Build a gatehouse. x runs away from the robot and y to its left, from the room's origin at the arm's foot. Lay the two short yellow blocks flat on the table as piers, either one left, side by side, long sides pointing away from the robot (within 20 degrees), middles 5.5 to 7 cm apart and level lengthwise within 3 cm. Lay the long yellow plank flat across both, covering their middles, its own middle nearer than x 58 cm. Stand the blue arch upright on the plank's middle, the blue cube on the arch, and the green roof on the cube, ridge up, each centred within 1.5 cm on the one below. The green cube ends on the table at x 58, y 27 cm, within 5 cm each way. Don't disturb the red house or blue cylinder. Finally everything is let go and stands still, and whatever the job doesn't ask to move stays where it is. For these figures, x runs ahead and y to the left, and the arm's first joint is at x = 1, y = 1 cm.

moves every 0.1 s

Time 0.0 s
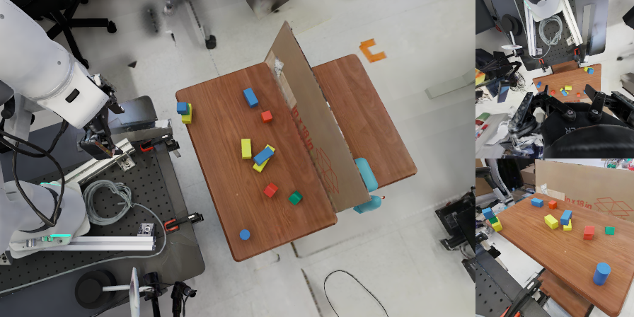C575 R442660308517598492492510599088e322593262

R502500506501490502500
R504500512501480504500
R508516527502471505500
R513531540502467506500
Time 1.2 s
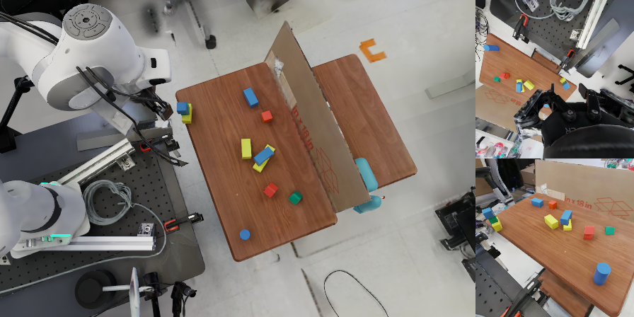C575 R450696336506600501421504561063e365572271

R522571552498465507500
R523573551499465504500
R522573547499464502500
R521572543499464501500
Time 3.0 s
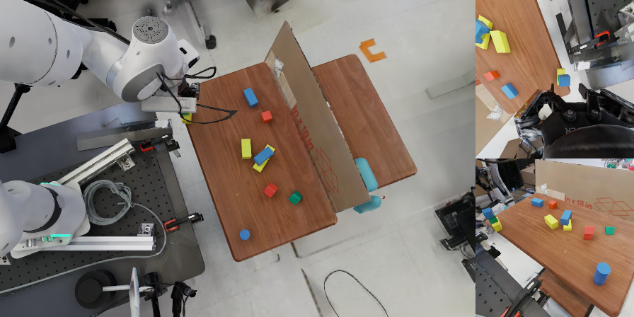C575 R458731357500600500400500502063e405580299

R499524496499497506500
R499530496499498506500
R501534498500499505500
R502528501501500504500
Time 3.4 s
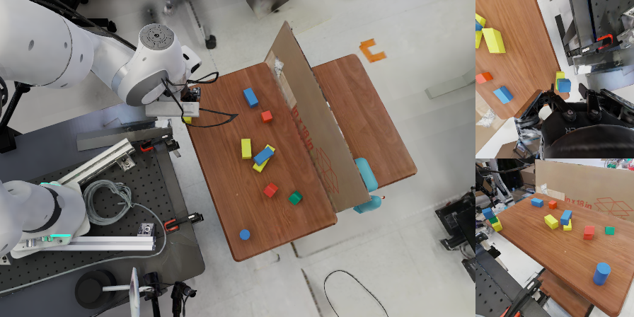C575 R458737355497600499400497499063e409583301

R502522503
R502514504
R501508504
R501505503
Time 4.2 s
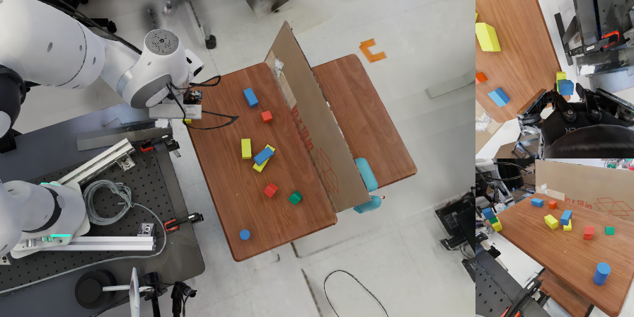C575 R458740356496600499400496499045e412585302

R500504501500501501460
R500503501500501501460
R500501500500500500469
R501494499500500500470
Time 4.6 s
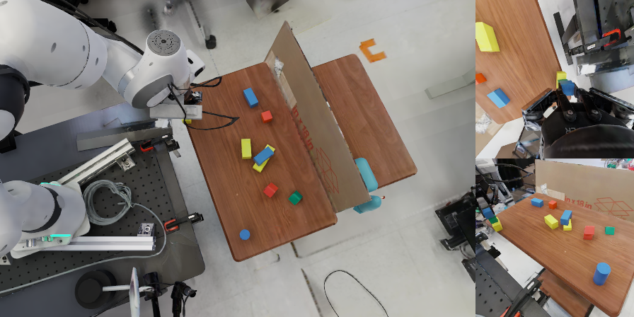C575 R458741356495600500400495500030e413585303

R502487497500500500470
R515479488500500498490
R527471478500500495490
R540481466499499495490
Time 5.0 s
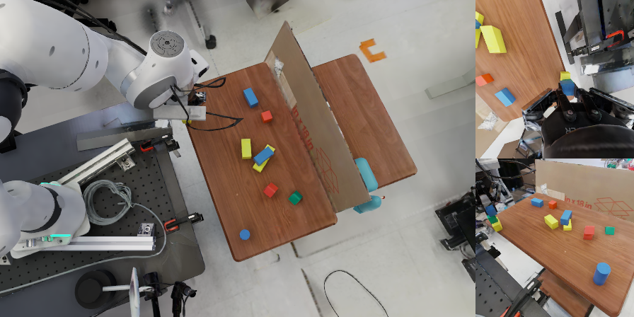C575 R463738355497600501400497501030e413585301

R547494457498499496490
R541517459498499498490
R533535467
R521540482
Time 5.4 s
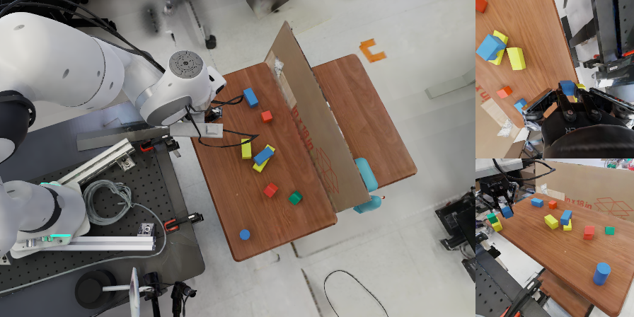C575 R475742343499600501400499502030e417587298

R512539493
R506525499499497499490
R505512501499497499490
R505502500499498498490
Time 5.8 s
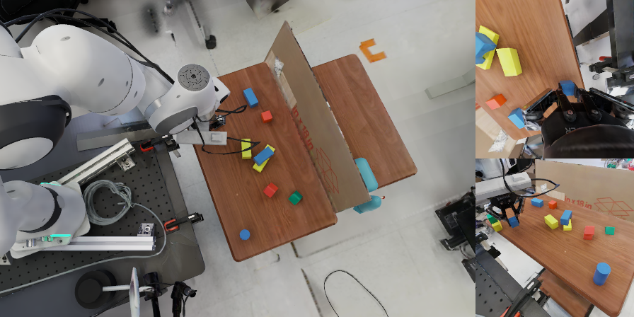C575 R476751343498600501400498502030e424592301

R505496499499498498490
R504495498499498498490
R503496498498498498490
R502496498
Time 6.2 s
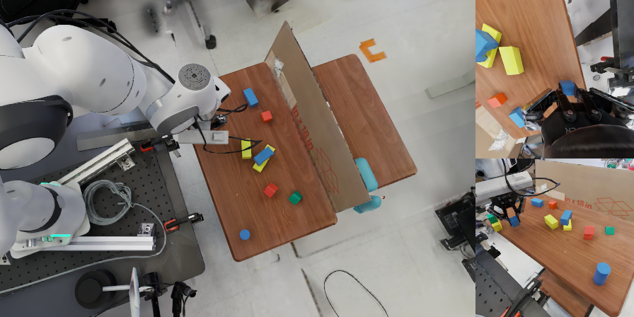C575 R477751343499600500400499500030e425593301

R501496498
R499496500
R498496500
R498497500
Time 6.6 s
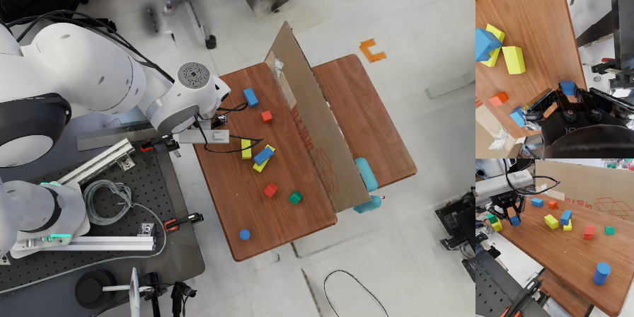C575 R477750342500600500400500499030e424592302

R498497499
R498499498
R497499497
R497500497
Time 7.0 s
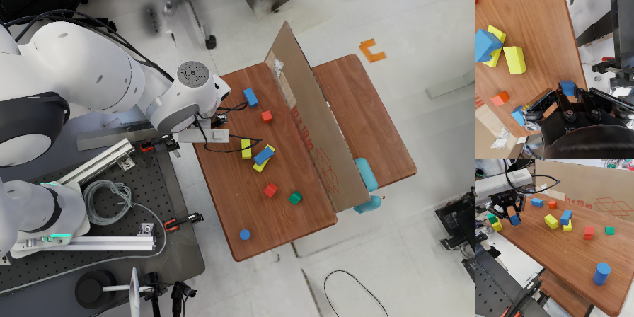C575 R478750343500600499400500500030e424592302

R497500498
R498500499
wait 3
R499507499
R498514498
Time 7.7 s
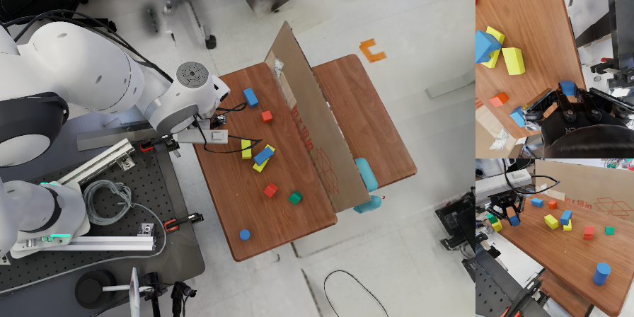C575 R477750342500600499400500500030e424592302

R498517499
R500520500
R502519502
R504516504
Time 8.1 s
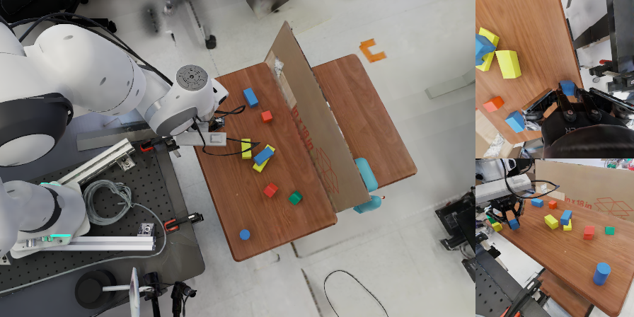C575 R475752341499600498400499500030e424593302

R505513505
R506511506
R507509506
R507509506
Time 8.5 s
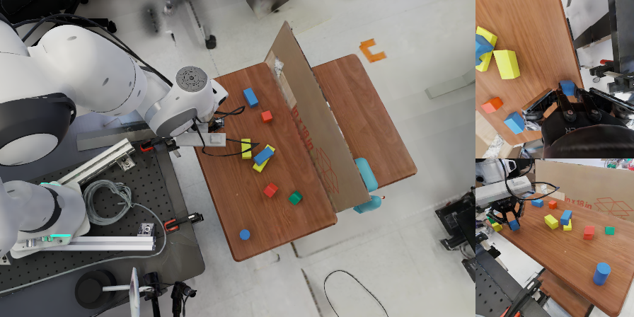C575 R475753341499600498400499500030e425594302

R506508505502501499528
R505507504501501500528
R503504502501500500528
R502501501500500500521
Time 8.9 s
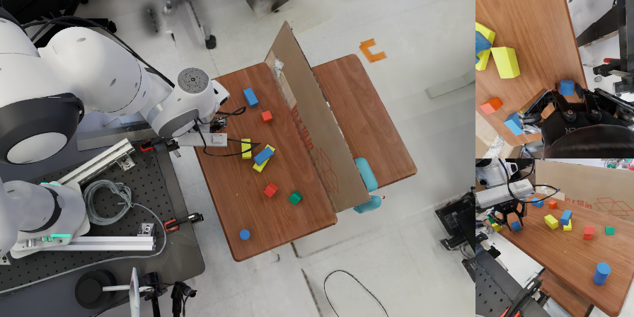C575 R476756342500600499400500500051e427596303

R501492500500500500512
R500483499
R497463500500500500505
R494445501500499501505
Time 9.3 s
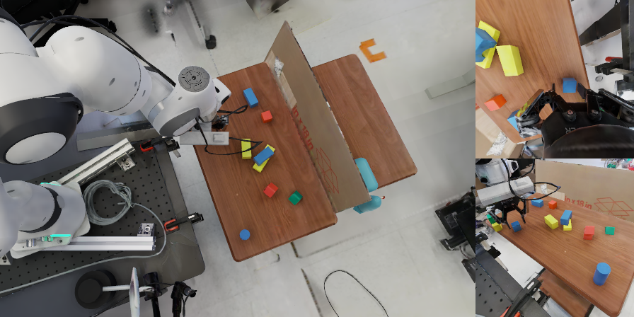C575 R478753343501600500400501500061e425594303

R476439513500498501505
R458441524500496502500
R442460531499496505500
R435478534499496507500
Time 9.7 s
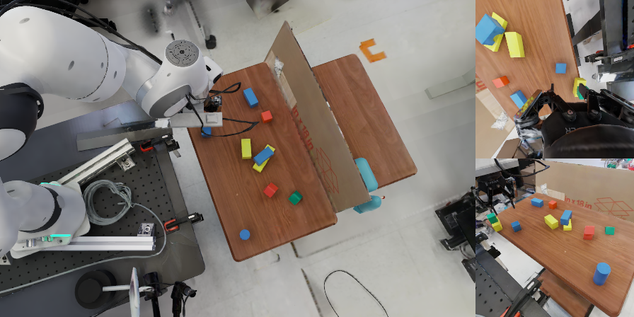C575 R471740353500600501400500496063e417587301

R446495525499496507500
R460505515499497505500
R476506502498498504500
R486504497499500503500
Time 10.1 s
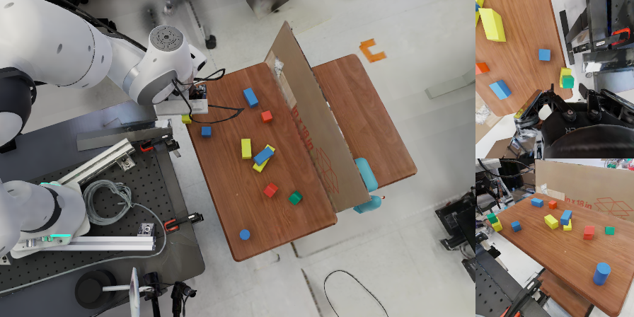C575 R461741359497600500400497492063e414586303

R491501495
R493499496
R493498496
R493498496
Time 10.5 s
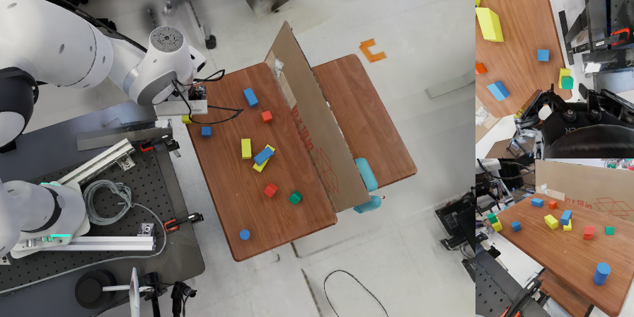C575 R460741359496600500400496493063e415587303

R493498496
R494497497
R496496498
R498496498
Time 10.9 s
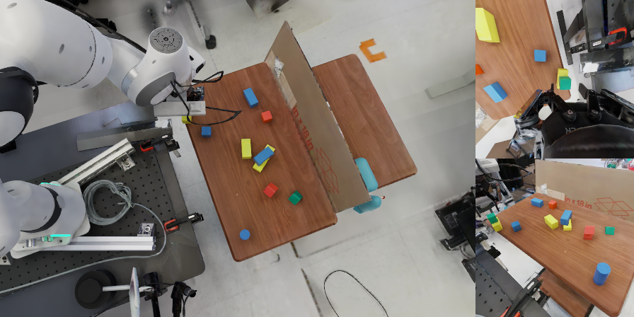C575 R459742359495600500400495494063e415587303

R500496497
R500496497
R500497498
hold
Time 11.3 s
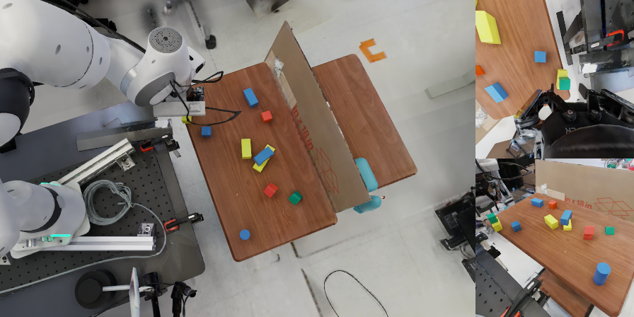C575 R459740358495600500400495494063e414586302

hold
hold
hold
hold
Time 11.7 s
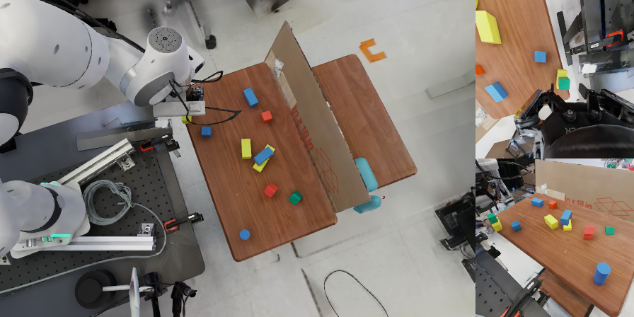C575 R459740358495600500400495493063e414586302

R501510501
R501519502
R501523502
R502526503
R505524504
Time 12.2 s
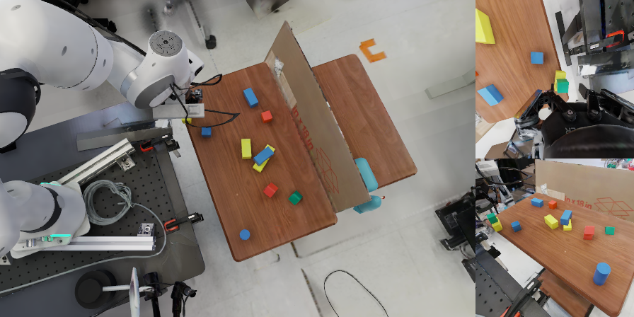C575 R457744357493600499400493493063e416587303

R507521504
R508516506
R508512507
R509510507
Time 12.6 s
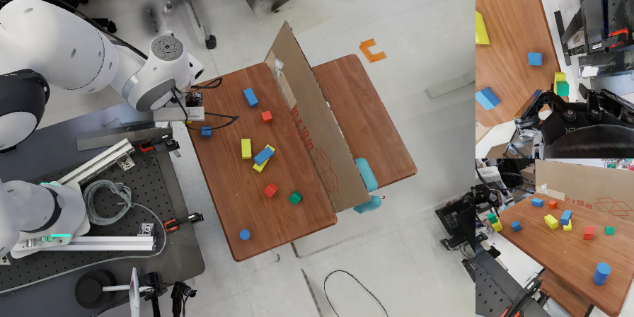C575 R457746357493600500400493494063e417589304

R509508506
R509509506500499497460
R508509506500499497460
R507509506500500498460
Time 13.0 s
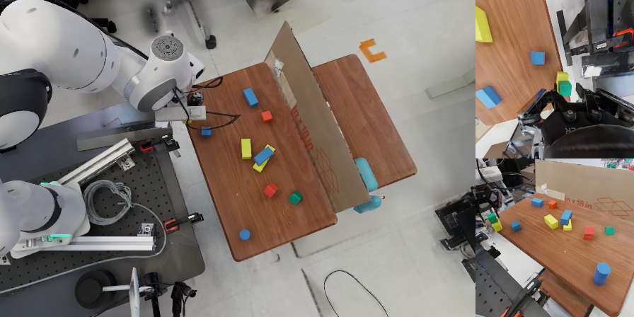C575 R458747357494600500401494492045e418589305

R504507505500501499460
R502504503500501500460
R501501502500501500469
R500491501499504500471
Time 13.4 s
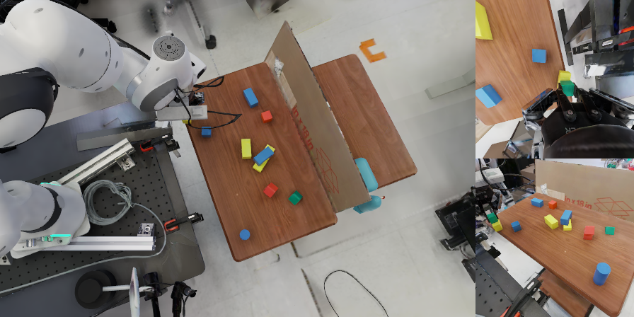C575 R459748358495600500400495492029e419590306

R501482501499506500471
R518476514499517499471
R534470525498527499490
R550478537498535498490
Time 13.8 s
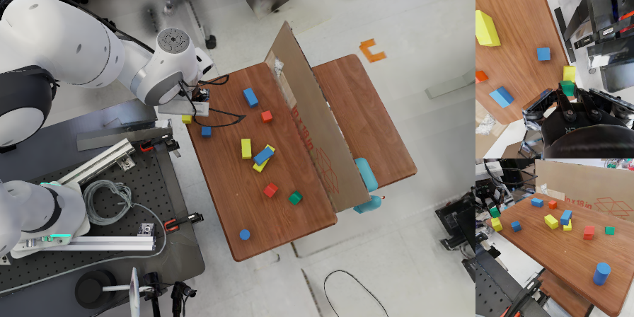C575 R466744363497600501400497509029e419591307

R559489546498539497490
R560507549499540498490
R559523549499541500490
R547531539499536502490
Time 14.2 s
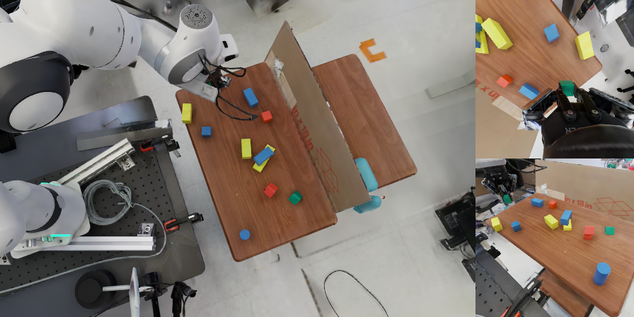C575 R481741374502600501409501542029e421596313

R536532530499532503490
R521523519499521503490
R510512511499513503490
R502503506500507503490
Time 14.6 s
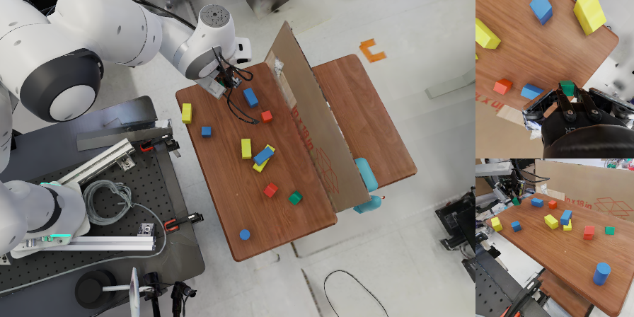C575 R490750381502600500422502562029e426607320

R499497503500504503490
R497495501500503503490
R497496500500503503490
R497496500
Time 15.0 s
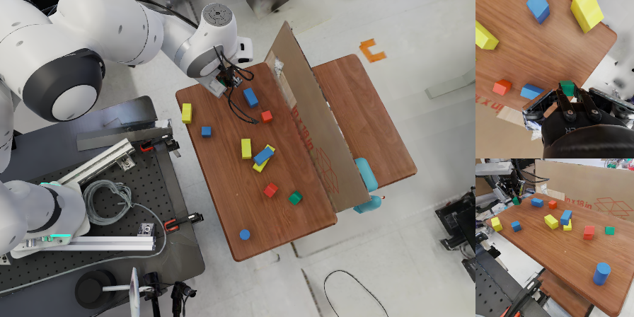C575 R491750381500600500424500565029e426608321

R497497500
R498498499
R498498499
R498498499
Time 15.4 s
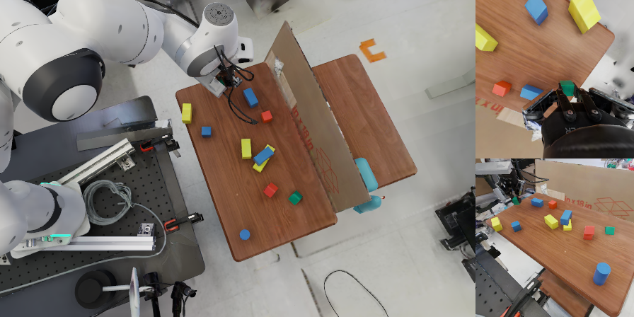C575 R491750382499600500425500566029e426608321

R499498499
R499498499
R499498499
R499498499
R499499499
R498499499
R498500499
R498500499
R498500499
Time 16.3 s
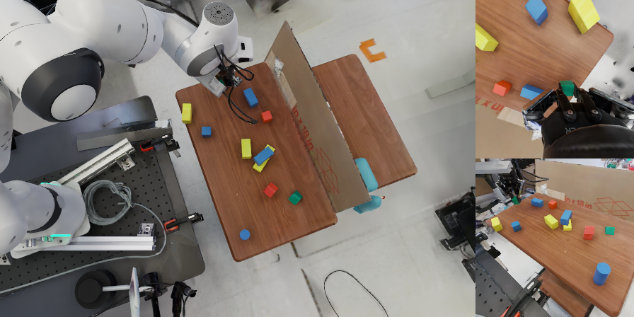C575 R490749382499600500425499566029e426607321

hold
hold
hold
hold
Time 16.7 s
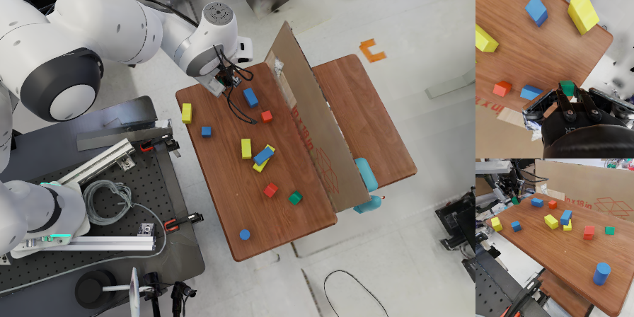C575 R490749381499600500425499566029e426607320

hold
R500509499
R499517499
R500520499
R502523501
R504520503
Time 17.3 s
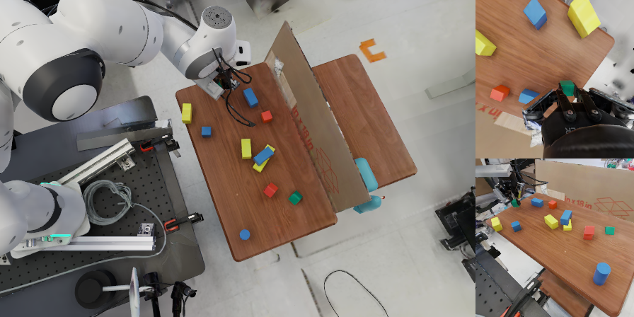C575 R488752380498600499425499566029e426608321

R505517504
R506513505
R507510505
R507508506
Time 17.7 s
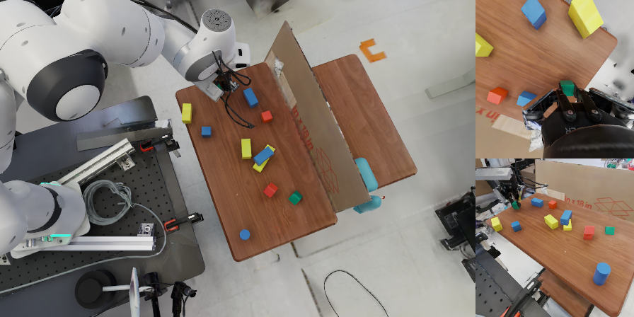C575 R488754380498600499425499566029e427609321

R507508506
R507508506
R506508505
R505506504500500499529
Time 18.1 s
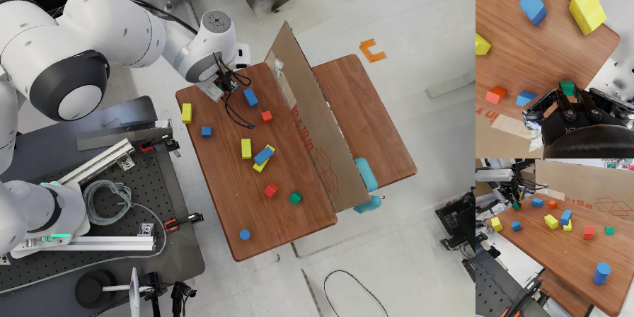C575 R489755380499600500425499566029e427610322

R504503503500500499529
R503501502500500500529
R501501500500500500522
R500490500500500500512
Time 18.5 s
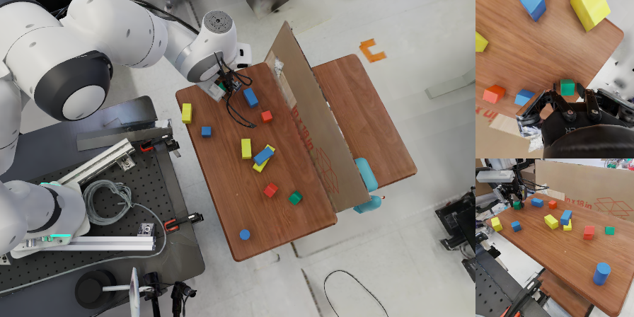C575 R490756381499600500425500566056e428611322

R500480499
R500457496500499500504
R499436492499498500505
R505439466498488501500
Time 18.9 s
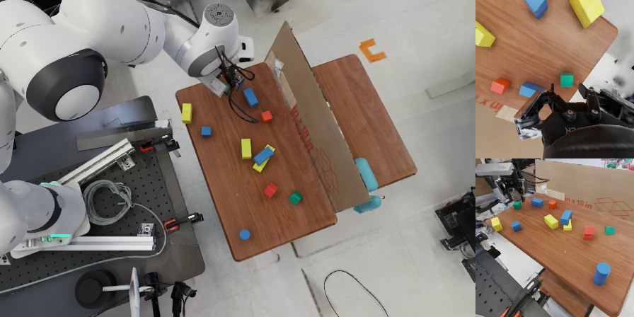C575 R492748383501600501424500565063e427608320

R511450439498479501500
R516471415498473502500
R517486403498470502500
R516496403498468502500
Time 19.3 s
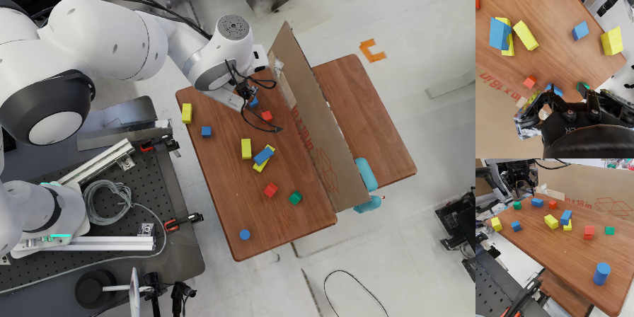C575 R500740366501600500412501547063e427600310

R515500409499467501500
R513507419500467501500
R512512425500467501500
R506516446500470500500
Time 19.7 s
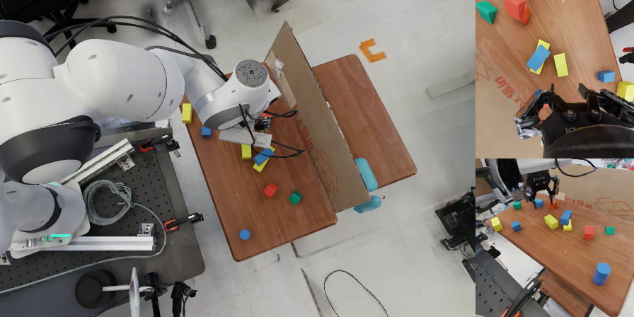C575 R509744337499600499401500514063e433599298

R502519464501474500500
R497514485501482500500
R494508497501489500500
R494501501501494500500
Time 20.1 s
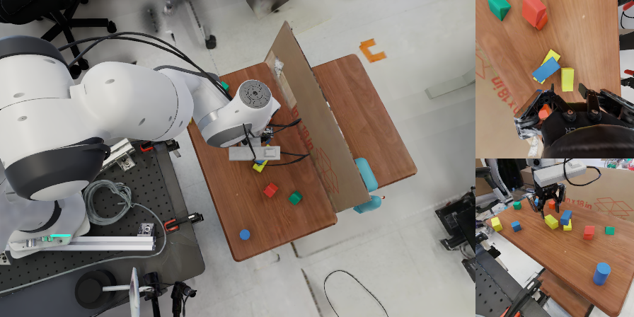C575 R510749330499600499400499497063e436601294

R495497502500497500500
R496496500
R496496498
R496496498
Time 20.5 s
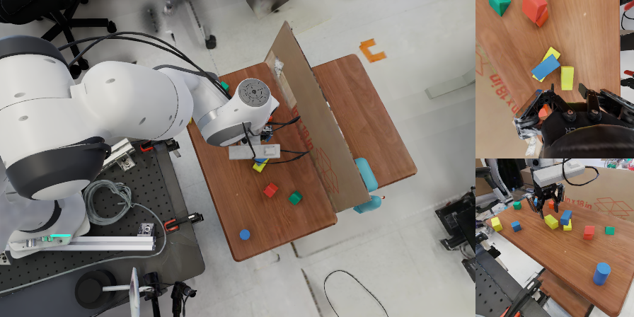C575 R509749331499600499400499495063e436601294

R496496497
R496496497
R497497497
R497497498
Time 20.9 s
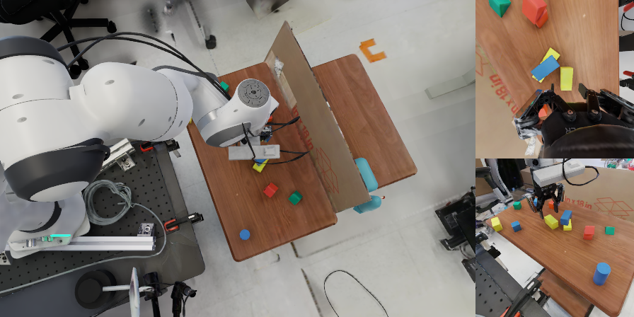C575 R509749331499600499400499495063e436601293

R498497499
R499498500
hold
hold
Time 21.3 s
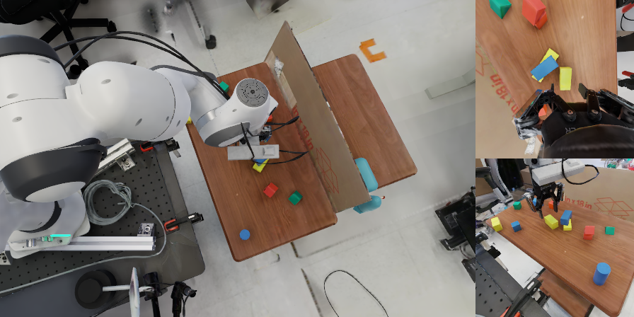C575 R508748331499600499400499495063e436600293

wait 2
R500506500
R500511500
R500515500
R502519501
R503520501
